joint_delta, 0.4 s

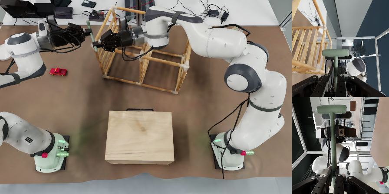R joints 30 28 23 -90 99 121 -32, 377 202 480, -32 95 5, -2 5 -100, 12. L joints -30 -27 16 -148 -99 123 36, 455 240 481, 31 -95 -5, 1 -5 100, 12. Camera -205 -8 1160, 42 -2 -91, -2 -100 2

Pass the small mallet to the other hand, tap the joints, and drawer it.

R503499498499500500501488 L501501498502500500498532
